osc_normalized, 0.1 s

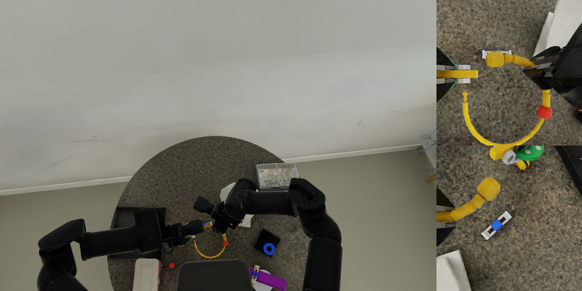R 364 -26 104, 1 19 -98, 87 -48 -8, 12. L 330 102 122, 17 -31 -93, -98 -19 -11, 9. Camera 48 -6 1388, 48 -3 -88, -4 -100 1

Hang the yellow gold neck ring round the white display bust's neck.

[-0.001, -0.002, -0.001, 0.000, 0.000, 0.000, 1.00, 0.001, -0.001, -0.003, 0.000, 0.000, 0.000, 1.00]
